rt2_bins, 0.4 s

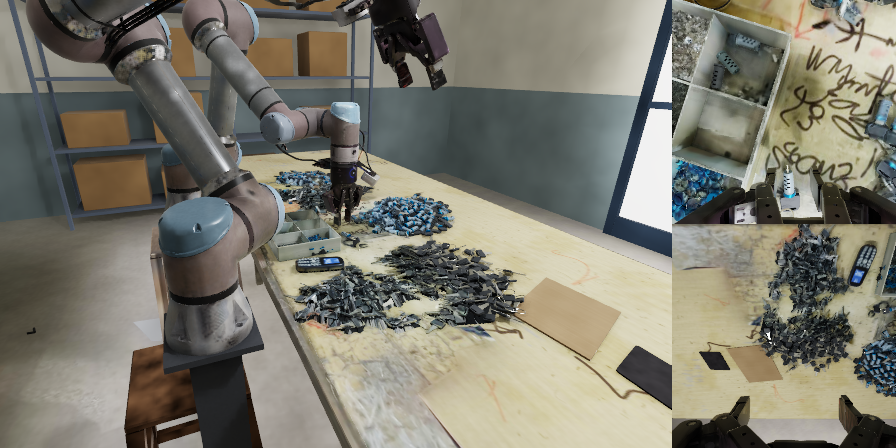R 375 -395 425, 47 0 -88, 1 100 0, 87. L 404 -6 51, -1 0 -100, 95 31 -1, 36. Camera -13 -960 447, 36 86 -37, 92 -38 0

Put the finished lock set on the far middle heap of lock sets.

0 128 128 128 128 128 128 1 128 124 121 128 128 128 149
